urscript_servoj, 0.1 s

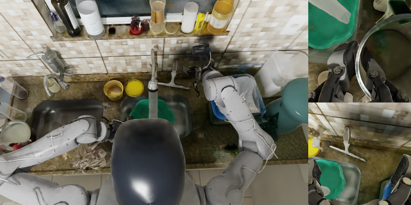R joints -17 -42 54 -109 -36 31 81, 556 -235 451, 80 15 -58, 17 -99 -1, 121. L joints 3 -19 -2 -132 10 -21 -47, 284 96 251, 5 -60 -80, -99 -13 4, 7. Camera 31 -20 1247, 40 -2 -92, -4 -100 0
servoj([-0.2979, -0.7350, 0.9494, -1.9058, -0.6236, 0.5471, 1.4190]) # right
rq_move(0) # right
servoj([0.0557, -0.3403, -0.0269, -2.3030, 0.1748, -0.3740, -0.8158]) # left
rq_move(240) # left

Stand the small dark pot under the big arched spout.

servoj([0.0561, -0.3372, -0.0300, -2.3028, 0.1741, -0.3719, -0.8143]) # left
rq_move(255) # left
